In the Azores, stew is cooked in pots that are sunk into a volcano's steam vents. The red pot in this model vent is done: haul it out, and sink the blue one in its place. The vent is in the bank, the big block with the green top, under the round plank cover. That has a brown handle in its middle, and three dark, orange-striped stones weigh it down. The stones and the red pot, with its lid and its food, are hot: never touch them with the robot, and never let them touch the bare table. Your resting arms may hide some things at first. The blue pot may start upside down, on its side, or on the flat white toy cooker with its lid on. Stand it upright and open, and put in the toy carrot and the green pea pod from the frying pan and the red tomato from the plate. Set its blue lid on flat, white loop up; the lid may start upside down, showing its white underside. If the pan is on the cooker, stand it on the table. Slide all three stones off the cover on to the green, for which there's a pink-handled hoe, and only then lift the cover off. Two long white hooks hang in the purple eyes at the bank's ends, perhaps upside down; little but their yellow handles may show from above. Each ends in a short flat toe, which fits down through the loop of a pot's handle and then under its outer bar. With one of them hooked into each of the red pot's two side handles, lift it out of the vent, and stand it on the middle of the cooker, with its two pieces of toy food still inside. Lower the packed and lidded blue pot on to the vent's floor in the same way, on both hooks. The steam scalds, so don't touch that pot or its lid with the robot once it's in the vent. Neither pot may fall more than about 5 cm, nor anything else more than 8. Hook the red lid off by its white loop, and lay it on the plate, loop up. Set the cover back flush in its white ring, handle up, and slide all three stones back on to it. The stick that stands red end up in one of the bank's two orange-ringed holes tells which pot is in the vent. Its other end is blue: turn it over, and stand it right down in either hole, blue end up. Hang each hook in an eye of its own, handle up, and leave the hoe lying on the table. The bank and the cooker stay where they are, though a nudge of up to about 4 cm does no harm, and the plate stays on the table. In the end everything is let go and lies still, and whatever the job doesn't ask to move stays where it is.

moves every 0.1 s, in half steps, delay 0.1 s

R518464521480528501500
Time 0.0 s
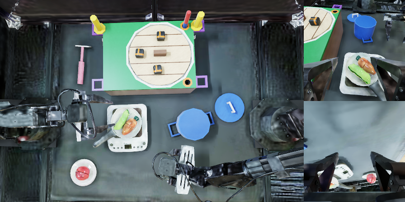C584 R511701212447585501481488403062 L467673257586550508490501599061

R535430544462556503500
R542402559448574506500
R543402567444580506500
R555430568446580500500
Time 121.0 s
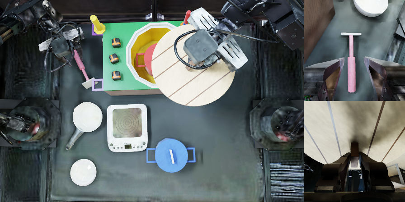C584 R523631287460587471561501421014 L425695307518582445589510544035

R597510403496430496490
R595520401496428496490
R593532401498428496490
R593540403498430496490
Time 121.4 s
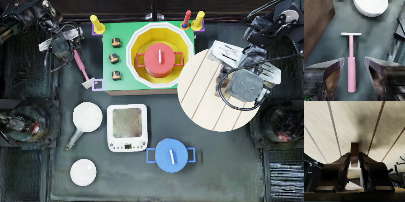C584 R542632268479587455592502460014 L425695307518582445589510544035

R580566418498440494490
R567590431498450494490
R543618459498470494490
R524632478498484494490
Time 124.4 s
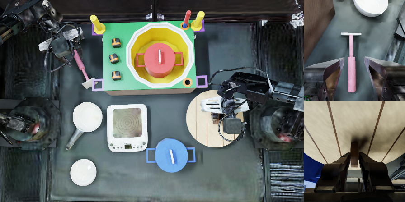C584 R557699253497587452600503500014 L425695307518582445589509544035

R512508493495500492490
R510508495495500492490
R510508495498500494490
R510508495498500494490
R510508495498500494490
R512508495495500492490
R512508495495500492490
R512508495495500492490
R510508495495500492490
R510508495498500494490
R508506497
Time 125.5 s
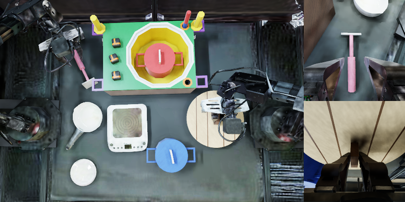C584 R557699252498587451600502500014 L425695307518582445589509544035

R506506498
R508506497
R508506497
R508520495 L514470521500474498508
R510534495 L525440542500448494508
R512546493 L532416560503430490506
R511548491 L535410564505428488500
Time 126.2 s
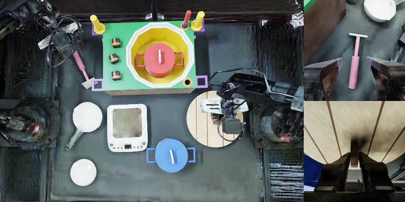C584 R557702252498587451600502500014 L427692309526581448582510556041

R511548491 L537408564507428489500
R511548491 L537408566507426489500
R512534493 L537406568509426489500
R512522493 L537406568509426489500
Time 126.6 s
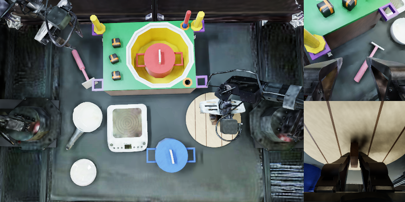C584 R557708252497587451600502499014 L434676321551581470544505589043

R514522495498498494490 L539414565511432491500
R514522495498498494490 L539422561511436491500
R514522495498498494521 L549470543510458493500
R514522495500498494521 L560512522508478495500
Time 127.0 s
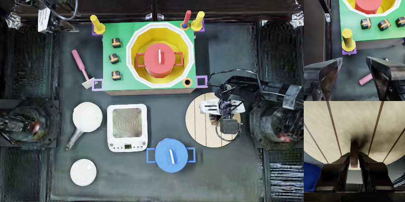C584 R557709252497587450600503499015 L439664331560580497504501600043

R514488495500500494517 L559536508506492498500
R512448495 L550548502
R508424495 L538550499
R504416498 L534546500
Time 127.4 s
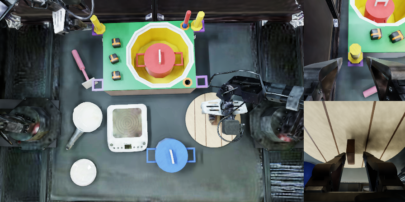C584 R559705251499587451600501499033 L448668334561579504498496600043

R497396520498512498511 L524532498
R493376543496524498511 L514518497
R490364561496536498507 L506508496
R493362569496540498500 L504506498
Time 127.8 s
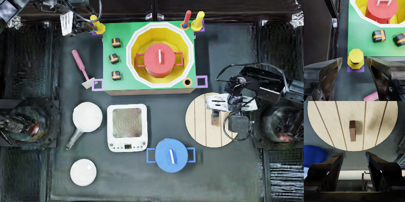C584 R558686255495586450600501491042 L451672334561579504497497600043

R489366575496544500500 L504506498
R488370583496550500500 L504506498
R485382597494558502500 L506506496
R482390608494566502500 L504506498
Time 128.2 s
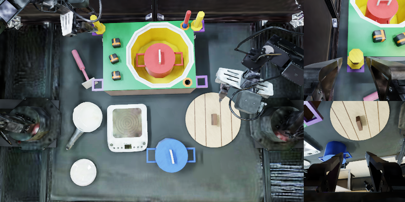C584 R556663267481585452593500463043 L451672334561579504497497600043

R481422620494572504500 L504506498
R479454626494576504500 L504506496
R479482632494578504500 L504506496
R478496634494578506500 L504506498
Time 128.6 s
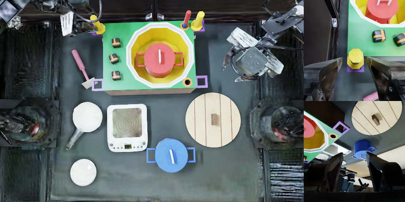C584 R553651287460584463568500427043 L451672334561579504497497600043

R478512634496578506500 L504506498
R478522636498580506500 L504506498
R478532636499580508500 L504506498
R480536638499580508500 L504506498
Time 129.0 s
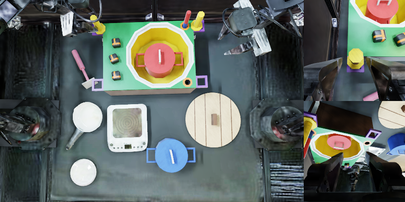C584 R549653309444582484527500404043 L451672334561579504497497600043

R481534628500572506500 L504504498
R482530616500564506500 L504504496
R470538586502544504500 L504502498
R459550565504528504500 L504502498
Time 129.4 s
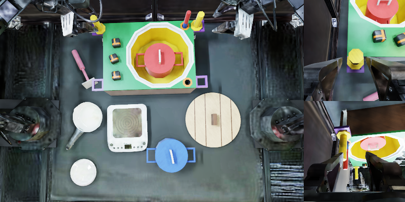C584 R545659329440580508486499401043 L451673334561579504497497600043

R453554540504514502500 L504502498
R453550521502506502500 L504502498
R463546513
R469544510
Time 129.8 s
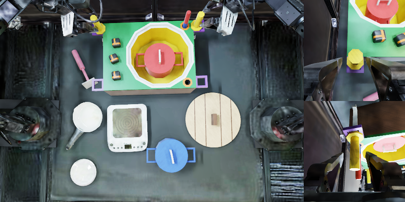C584 R539666336440579515477501403043 L451673334561579504497497600043

R480528505
R490514505
R498506502
R498504502
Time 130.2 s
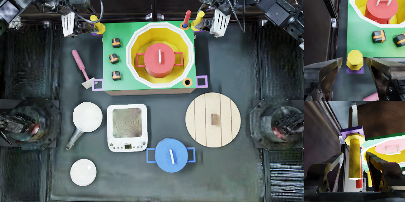C584 R535671337440579515477501403043 L452673334561579504497497600043

R500504502
R500504502
R500504502
R498502502
R498502502
R500502502
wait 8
R500500500500500500460 L498500500500500500460
R500502500500500500460 L498500500500500500460
R500500500500500500470 L500500500500500500469
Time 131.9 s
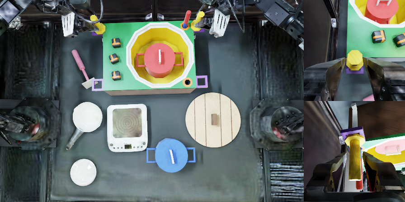C584 R535672337440578515477500403026 L452673333561579504497497600025

R500500500500500500480 L498500502500500500481
R500500500500500500481 L498500502500500500481
R500500500500500500481 L500500500500500500481
R500494500500504500490 L498494500500496500490
R500488502500508500490 L498488502500492500490
R502482502500512500490 L496484502500488500490
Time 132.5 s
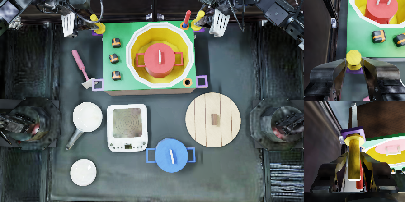C584 R535672337440578515476500403021 L452673333561579504498497600019

R506480502500512500490 L496478500502486500490
R504472502502512500490 L496474500502486500490
R502468500504512502490 L498470500504486498490
R500466498504512502490 L498470498504488498490
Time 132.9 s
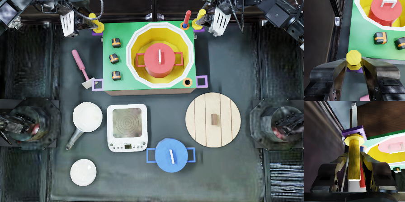C584 R536671338442579518468499405021 L451671334560579508489499599019

R498472498504508502490 L500476498502490498490
R500472498504510502490 L500476500502488500490
R500472500504514502490 L500474500502486500490
R498468498504518502490 L502470500504484500490
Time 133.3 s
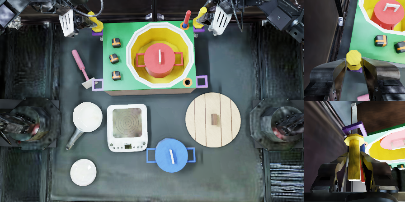C584 R536668338443579523462499408021 L451669334559579512482499598019

R498470498504518502490 L502470500504482498490
R498472498504516500490 L500472500504482498490
R500472498504516500490 L500472500504482500490
R500468500504516500490 L500472500504482500490
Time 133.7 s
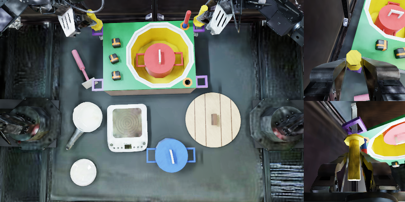C584 R536665338446579529452499413021 L451666334558579518471499596019

R498466500506516502490 L500470500504482500490
R498464502506518502490 L498470500504482500490
R498464504506516502490 L498472502504484500490
R494464506506510502490 L502472504504490498490
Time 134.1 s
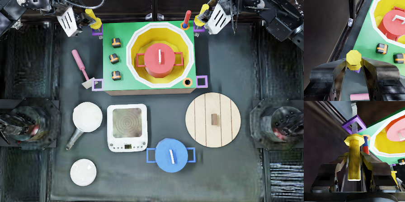C584 R537664338450580533443499418021 L451664334555580524462499592019

R491462509506506504490 L505472508504494498490
R489462511506504504490 L507470512504494498490
R489466509506504502490 L509468511506496498490
R489468509506504502490 L511470511506496498490
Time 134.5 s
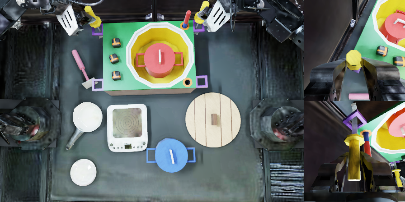C584 R536660339452579537439500421021 L451662335554580527457499590019

R487472509 L511470513504496500490
R489472511502504502490 L511470513504496500490
R489474513 L511474515504496498490
R491474513 L509472513
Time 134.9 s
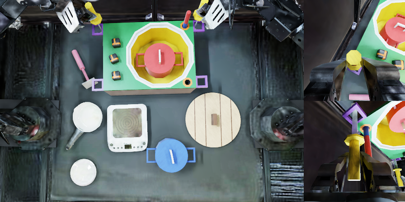C584 R535658340452579538437500422021 L452659336553580528455498589019

R493472511 L507470514
R493468511 L505468514
R495474508 L505472512
R496474506 L503472510
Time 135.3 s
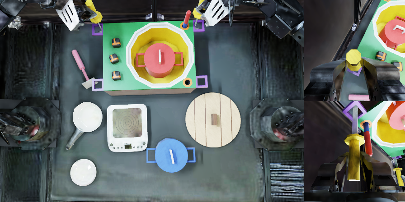C584 R534655340453579538437499422021 L453657336553580528455499589019

R496472506 L503470512
R496470506 L503468510
R496470506 L503466510
R496470506 L501466510
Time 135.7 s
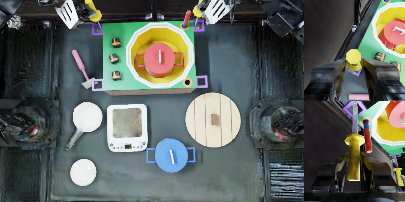C584 R534653341453579538437500422021 L453655336553580528455499589019

R496468504 L501466510
R498468504 L501466508
R498470504 L501468508
R498468504 L501466508
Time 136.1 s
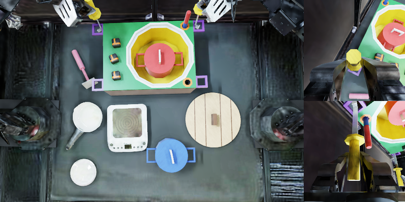C584 R534650341453579538437500422021 L454652337553580528455499589019

R498468504 L499464508
R500466504 L498464506
R500466502 L498464506
R500470502 L498468506
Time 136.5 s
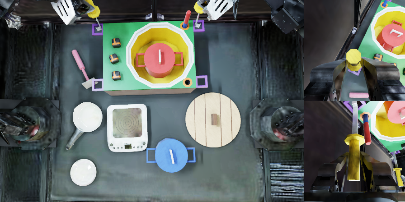C584 R534647341453580538437500422021 L454649337553580528455499589019

R502468502 L496468504
R502466502 L496466504
R502464502506502502490 L496462504
R502462502506502504490 L496462504
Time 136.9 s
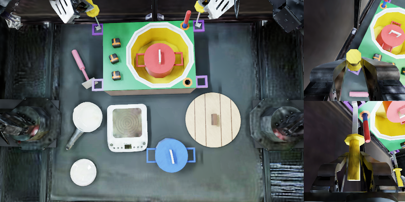C584 R534645341453580538437500422021 L453647337553580528455499589019

R502464502506502504490 L496464504
R500468500504502504490 L496470504
R500472502 L498474504
R500474502 L496478504
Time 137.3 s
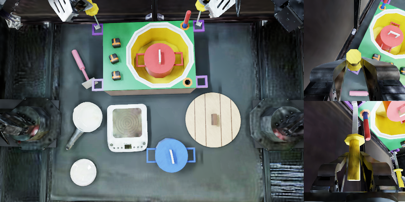C584 R534644341453580538437500423021 L453645336553580528455499589019

R500476502504502504490 L498476506
R500476502504502504490 L496476506
R500476502506502504490 L498478504
R500476502506502504490 L498476504
R500478502 L496478506
R500478500 L496478506
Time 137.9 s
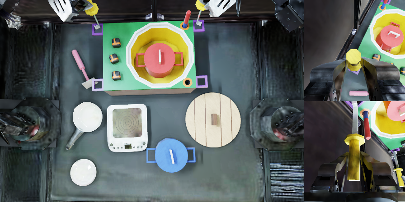C584 R534643341453580538437500423021 L453645336553580528455499589019

R500478500 L496478506
R500478500 L498476504
R500478500 L498478504
R500478500 L498480504
R500478500 L498482504
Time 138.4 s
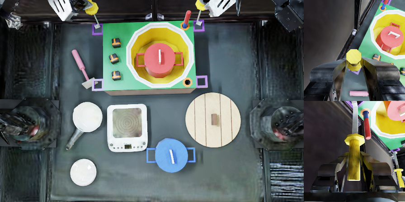C584 R534643341453580539436500423021 L453644337553580528455498589019

R500478500 L498482504
R500480500 L498484502
R498488500 L498486502
R498492500 L498488502
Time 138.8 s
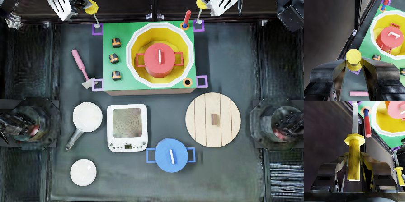C584 R535641341453579540436501423021 L453644337553580529455498589019

R498494498 L498490502
R498494500 L498490502
R500496500 L498490502
R500496500 L498490502
R500496500 L498490502
R500496500 L498490502
L498494502
L500496502
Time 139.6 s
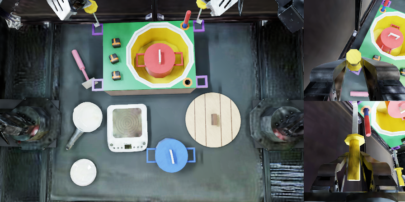C584 R534641341453578540436501423021 L453643337554579530454497589019

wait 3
R495474490500494500490 L508474493500502500490
R491450481500490502490 L517452485500506498490
R475462436503472508490 L551464452502520496490
R462484394505454512490 L583488424503532492490
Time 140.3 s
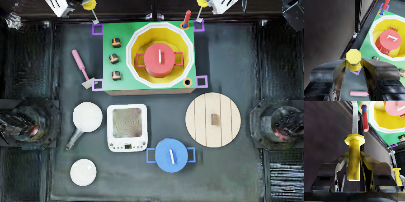C584 R534637340451578540437500422021 L454638337554578531454497589019

R452508367505444514490 L605502402503540490490
R452518363503444516490 L607512398503542490490
R465544398499460512490 L603516400501540490490
R477568433497474508490 L601518400499538490490
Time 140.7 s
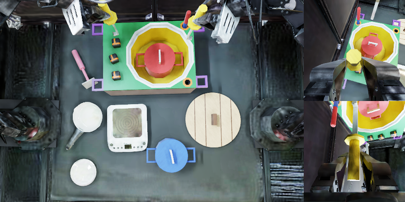C584 R527634320435571526464502407021 L469635323564574521472496596019

R490588469494488502490 L575546426500528494490
R497588486494496500490 L549576452498520498490
R502578494 L522592478496510502490
R500568494 L509594491496504502490
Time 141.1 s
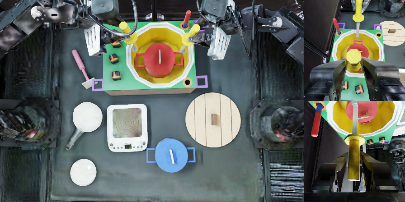C584 R524645312429568519475500403021 L483640310572569510490495599019

R500550496496500496490 L506582494
R500536498496500496490 L504572494
R500530496494498494490 L504552494496502504490
R500526494494498494490 L504536494496502504490
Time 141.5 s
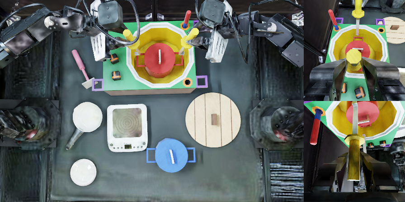C584 R524649312429567519475501403021 L483650310572569510491495599019

R500526496496498496490 L501526492496502504490
R500524496496498496490 L501524490496502504490
R500524496496498496490 L501524490496502504490
R500524496494500496490 L503522490496502504490
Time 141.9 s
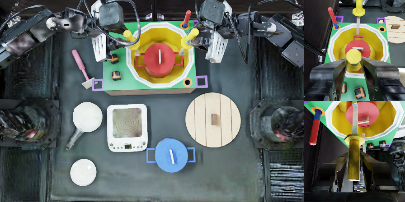C584 R524649312429567519475501403021 L483651310572569510490496599019

R500524496494500496490 L501522492496502504490
R500524496494500496490 L501522492496504504490
R500524496496500494490 L501522492496502504490
R500524496496500494490 L502522494496502504490
R500524496496498496490 L502522494496502504490
R500522498494498496490 L502522494496502504490
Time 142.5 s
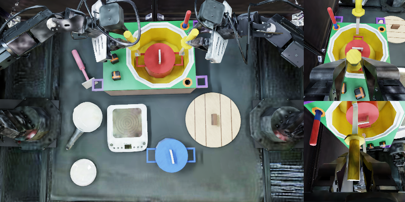C584 R524649312429568519475501403021 L483651310572569510491496599019

R500522498494500496490 L502522494496502504490
R500524500494500496490 L502522494496502504490
R500522500496500496490 L502522494496502504490
R502524500496500496490 L502522494496502504490
R502524500496500496490 L502522494496502504490
R502522500496500496490 L502522494496502504490
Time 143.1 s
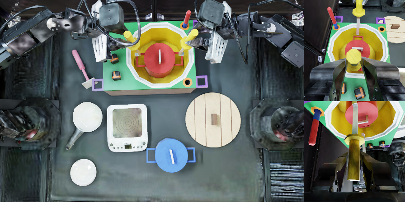C584 R524649311429568519475501403021 L483651310572569510491496599019

R502522500496500496490 L499518492
R502522500494500496490 L501512492
R502522500494500496490 L500506494
R502522500494500496490 L500504498
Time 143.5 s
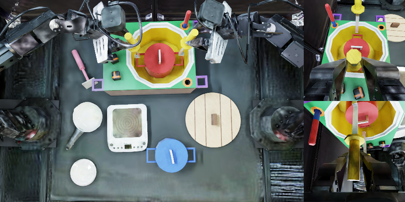C584 R524649311429568519475500403021 L484653309571570509491497600019

R500522498496500496490
R500522500496500496490
R502520498
R502520500
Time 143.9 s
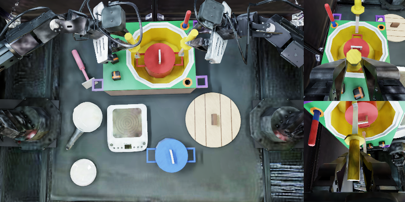C584 R524650311429568518475500403021 L484653309571570508491497600019

R502520500
R502520500
R502520500
R502518500
R502518500
R502512500
R500508500
R500504500
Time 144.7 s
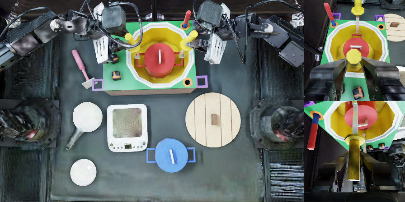C584 R524651311430569518475499403021 L484654309571570508491497600019

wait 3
R502510500 L500502500
R504514498 L500504498
R504516500500498500490 L500508498
R504516500 L502510500
